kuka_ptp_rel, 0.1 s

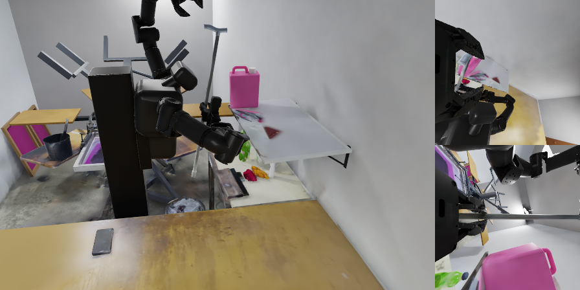R joints 103 -129 -75 -143 -71 -15 -4, 218 152 464, 2 100 9, 98 0 -21, 20. L joints -23 140 66 -79 74 78 -89, 183 153 929, 55 -63 -54, -84 -41 -37, 80. Camera -45 -1467 1060, 18 87 -46, 98 -20 0

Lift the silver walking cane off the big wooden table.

R: PTP_REL {A1 0.74, A2 -0.81, A3 -0.09, A4 0.59, A5 0.92, A6 -0.70, A7 -0.51}
R: GRIP(0.0)
L: PTP_REL {A1 -0.63, A2 1.05, A3 -0.63, A4 0.73, A5 0.31, A6 -0.07, A7 -0.10}
L: GRIP(80.2)
